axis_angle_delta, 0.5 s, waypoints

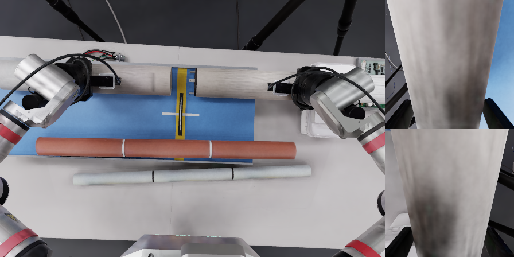R 438 -321 201, 19 0 -98, 98 1 19, 86. L 430 327 204, 19 0 -98, -98 -1 -19, 85. Camera 309 23 1095, -1 -2 -100, 5 -100 2

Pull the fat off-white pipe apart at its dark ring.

right position: 0.0 -0.1 0.0; gripper: 8.6
left position: 0.0 0.0 -0.1; gripper: 8.6
